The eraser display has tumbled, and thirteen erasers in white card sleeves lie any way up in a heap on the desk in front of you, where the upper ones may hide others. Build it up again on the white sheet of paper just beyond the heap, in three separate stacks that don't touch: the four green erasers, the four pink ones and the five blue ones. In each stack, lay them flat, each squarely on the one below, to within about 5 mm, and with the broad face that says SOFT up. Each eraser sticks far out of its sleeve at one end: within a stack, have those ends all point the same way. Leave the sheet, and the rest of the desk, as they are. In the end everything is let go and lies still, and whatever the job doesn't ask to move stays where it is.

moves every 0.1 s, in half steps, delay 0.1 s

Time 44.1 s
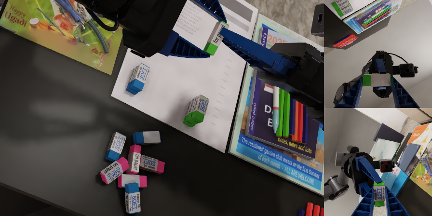C556 R589621325407511536526587541017e657599237 L589622323594533492524452584043e477596282

R497502497500500500495
R498502498500500500495
R498500498500498500505
hold
hold
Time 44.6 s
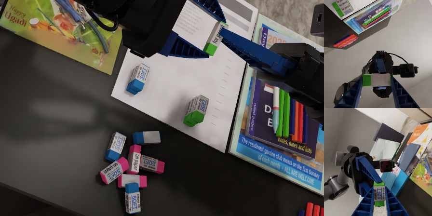C556 R589621325407511536526587541017e657599237 L589623323594533492524452584043e477596282

hold
hold
L500498500500500500514
L500498500500500500512
R504506499496502493500 L484494502500500500508
R511512502491502486500 L470488503
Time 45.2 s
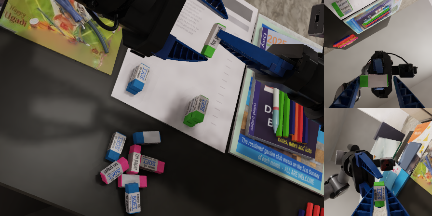C556 R588622324407512535527588540017e659597238 L588622323594532491524452584054e475594282

R526530496477504470500 L452504496489492517473
R536546494467506454500 L442520488478484531473
R544552494463508443500 L467554470474480541485
R546556494459510435500 L497580460473474543500
R548554493461512433500 L518584451476478538500e508478525
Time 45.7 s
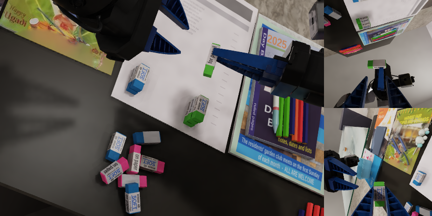C556 R597635322425559528563577508017e665584242 L580631320583555499517476596028e469587283

R548552493462512433500e488434564 L523584454481480535500e526502525
R552556493464516428500e460450577 L530588452483476533500
R548558495463522424500 L533596448483476534500
R543548499471518433500 L534600443483474534500
R535538502477514444500 L535598445485472532500
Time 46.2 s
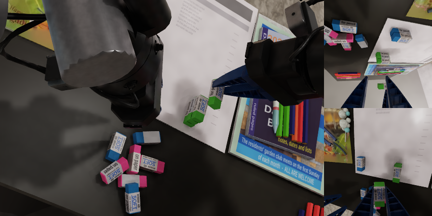C556 R610652318481598507595520475017e658571259 L586656309560579505496497600028e478591287

R525526503485510462500 L522570460491478523500
R511514504493506479500 L511542475493486516500e539540483
R509504504498504490500 L502522489496494509500
R503500505 L501506496
R503498505 L497502503
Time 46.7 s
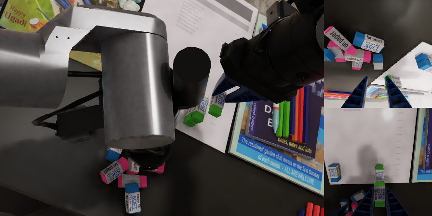C556 R613656318500600499595499469017e647569267 L590666303550587507485501599028e489601285

R503498503 L496502501
R503498503 L496502501
R503498503 L496502501
R503498503
hold
hold
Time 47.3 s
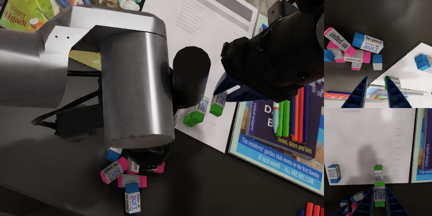C556 R613655318501600499595499469017e647569267 L589666303549587507485501599028e489601285

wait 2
R500512502504500499500 L509514502502498500500
R500526502 L517526504
R501542496502498498500 L524538499
R501548496 L527542500
R501538494 L520532500
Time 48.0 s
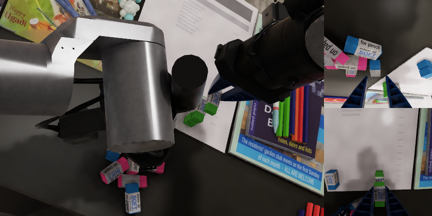C556 R613662320502600503595499469017e646571267 L593673304549587508483500599028e492603284

R501528494 L514518499
R499516496 L510508500
R499510496 L508502498
R502506498500500500514 L506500499502502498482
R501506496500500500513 L504500499502502498482
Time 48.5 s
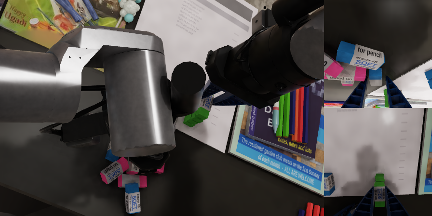C556 R613665320502600503595499469021e645574267 L595675304550586508484500599021e495605283

R501504496500500500508 L500502498500500500490
R501504496 L500502498500500500494
L500502498500500500494
L500502498500500500494
L500502498498500500505
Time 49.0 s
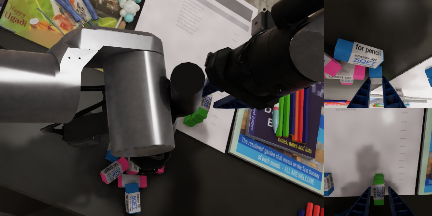C556 R613665319502600503595499469029e646573267 L595675304550586508484500599016e495605283

hold
R500486500 L498488498
R500474500 L495474497
R496444499500496516524 L498446502518518496500
R491420496501492531524 L502424508535538490500
R494404491505486558513 L502428508552556486500
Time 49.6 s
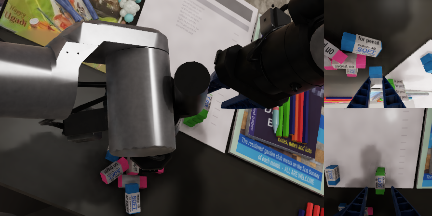C556 R613656318491600502596509472051e652572263 L594666304553584511498489599016e490601285

R485398481507478585500 L504438507566568485500
R497396476508482592500 L503448503574568490500e455472500
R492396473511486596500e535556437 L503448503578564491500e460476497
R494404473511490586500e510560455 L504452501579560495500
R492412475511492575500 L504454501582558498500
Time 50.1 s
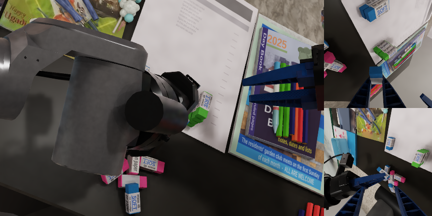C556 R608628310421561500561579495052e666576249 L594652306571566525546430554016e479594286

R493438485507496552500 L509448502584554500500
R497464495503500530500 L507446505586548501500
R498482498503498514500 L507446503589544503500e479506478
R498494502 L507448503591540504500e480512474
R498496502 L508444507592532506500
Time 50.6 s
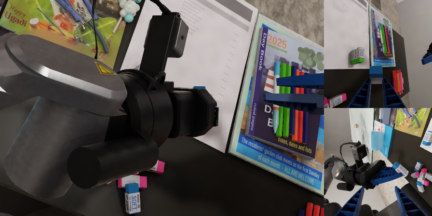C556 R607620308408539500539592500052e665582246 L596639307584542536554425462016e474592283

R500494502 L506442507594528508500
R500496502 L505448503584520508500
R500496502 L502456502574514508500
L504468499550510505500
L504480499530504504500
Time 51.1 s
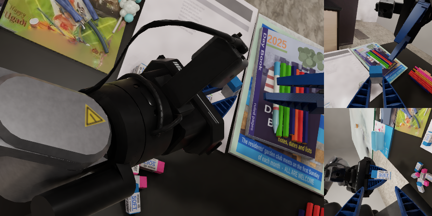C556 R607619308408539500539592500052e665582247 L597627308588520543547475415016e471594279

L504490499513502501500
L503494497
L502496500
L502496502
L502496502
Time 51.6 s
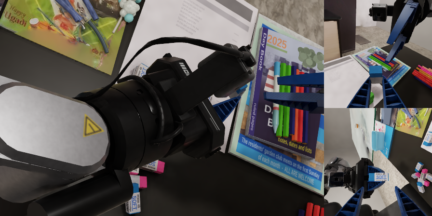C556 R607619308408539500539592500052e665582247 L598626308588518543546480414016e471594279

L502496502
L502496502
L502496502
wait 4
R486504501495502505500
R472510502492504510500
R459518501493504508500
R454522498495502503500
R464516496
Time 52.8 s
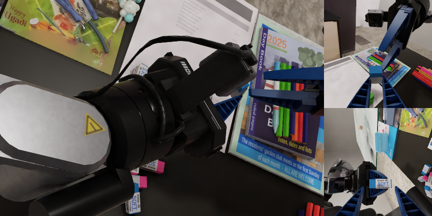C556 R600621309406534501534594496052e663585247 L598626308588518543546480414016e471594279

R476514495
R489510498
R495508495
R498506498500500498484
R500506498500500498484
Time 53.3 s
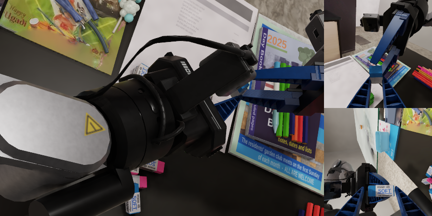C556 R597623309406534500534594496046e662586247 L598626308588518543546480414016e472594279

R500502498498500500490
R497500497498500500492
R498500498498500500492
R498500498500500500492
hold
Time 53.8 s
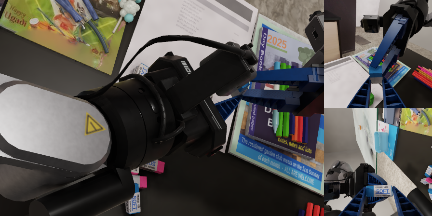C556 R597623309406534500534594495044e662586247 L598625308588518543546480414016e471594279

L498500498500500500514
L498500498500500500512
L484498493500500500507
L470496486
L456500477510502516500
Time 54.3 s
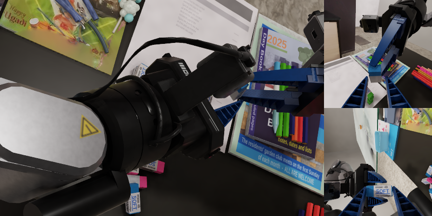C556 R596622309406534500534594495044e662586247 L595625307589518543546480413027e470591280

L448504469520506533500
R501510504509498496490 L464512469525512546500
R498520509520494489490 L479520472528516553500
R492540518542486476490 L490520474531524555500
R486554528560480466490 L494524475529528557500
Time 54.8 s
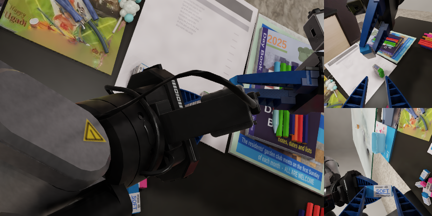C556 R596628311410543502543590513044e661586247 L586630299580545540535520408027e472579290

R481566533571470458490 L499528476529532557500
R479576535577460450490 L504530470529538557500e587468561
R478578538572450447490 L504538470528544561500e602464555
R478578538567446444490e465512526 L507542466524548562500
R477568536556448449490e461512527 L509552465523560567500
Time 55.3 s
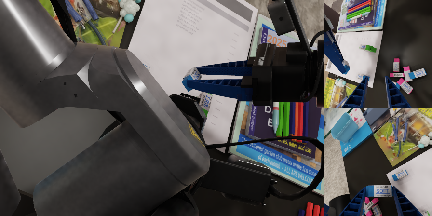C556 R593649321436576512554532578044e658587251 L585641291557577529480547414027e496568304

R474558528546450457490 L510562463520570569500
R484540522530464469490 L510566463513578567500
R488524511516478480490 L509570459505582567500
R498510509508490490490 L506558470500568553500e612490477
L505544474497556540500e576514475
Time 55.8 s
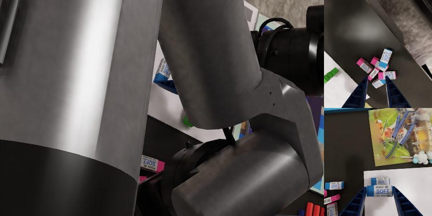C556 R590659325452586516533500594044e651588256 L586659280515598510410518461027e529557306

L502528481493536526500
L504516489495520515500
L502506500499508506500
Le498508500
Le494508501
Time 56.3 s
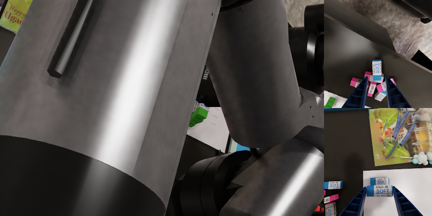C556 R590658325453586516533500594044e651588256 L586663277503600505402504478027e539559303

hold
hold
hold
R496506501498500502490 L500514502
R492512502 L502530502
R486522503495502505490 L500546500
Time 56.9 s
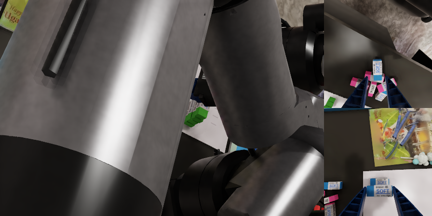C556 R589659326452586516533501594044e649588256 L586666277504600505403505478027e538563303

R482530502492500508490 L500552500502500500500e494556491
R488532501493500506490 L498540500e488554492
R494530501 L499526494
R496522501 L502512498
R500520498 L500506498
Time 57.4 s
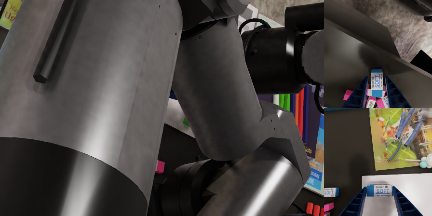C556 R586667326449585513533505594044e645590258 L587674278504600506403505478027e537571302

R502512498 L500504498e491520498
R500506498 Le489522498
R500504498500500500514 L500502498498498500483
R500502498500500500512 L500502502500498500483
R500502498500500500507 L500500502500500500490
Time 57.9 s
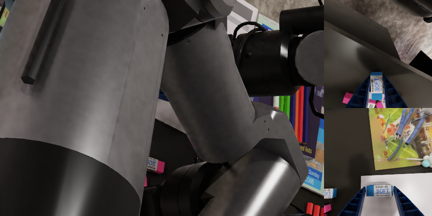C556 R586668326449585513533505594054e644591258 L586675277504600505403505478017e536573301

L500500500500500502494
L498500500500500502494
L500500498500500500494
L500500498500500500504
hold
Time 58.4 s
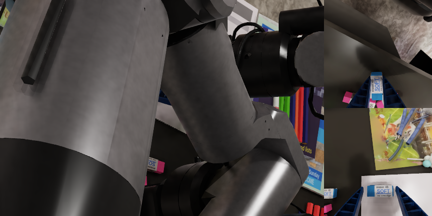C556 R586668326449585513532505594054e644591258 L586675277503600506403504478017e536573301

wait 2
R504488499
R508476498
R523454491498506500500
R534436488496512501500
R565440469492524500500 L500486500e490504502
